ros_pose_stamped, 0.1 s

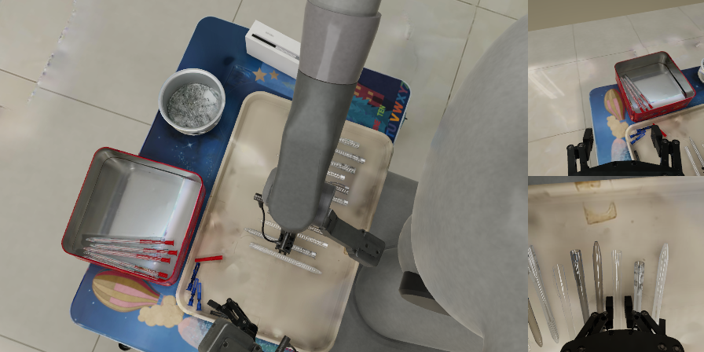R 210 5 11, -1 0 -100, 1 100 0, 13. L 266 212 233, 82 -14 -55, -18 -98 -2, 70. Camera 182 208 1107, 9 -25 -96, -94 -35 0
right_pose: {position: {x: 0.2101, y: 0.0045, z: 0.0106}, orientation: {x: -0.007, y: -1.000, z: -0.001, w: 0.005}}
right_gripper: {position: 0.0129}
left_pose: {position: {x: 0.2658, y: 0.2119, z: 0.2335}, orientation: {x: 0.877, y: -0.084, z: 0.471, w: 0.036}}
left_gripper: {position: 0.0704}

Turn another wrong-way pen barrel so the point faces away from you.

right_pose: {position: {x: 0.2106, y: 0.0041, z: 0.0158}, orientation: {x: -0.008, y: -1.000, z: -0.001, w: 0.005}}
right_gripper: {position: 0.0123}
